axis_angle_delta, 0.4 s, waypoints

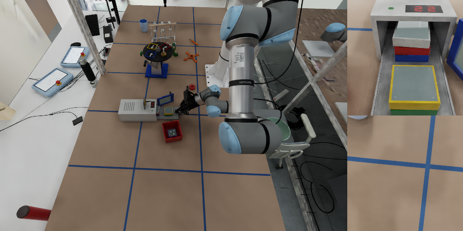R 506 -773 196, -4 2 -100, 10 -100 -3, 87. L 355 399 40, 71 2 -70, 4 -100 1, 9. Camera 377 1107 1048, 1 -55 -83, -100 -3 1

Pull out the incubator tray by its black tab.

right gripper: 8.7
left position: -3.5 -0.1 0.0; rotation: 0.26 0.75 -0.60 0.2; gripper: 0.0
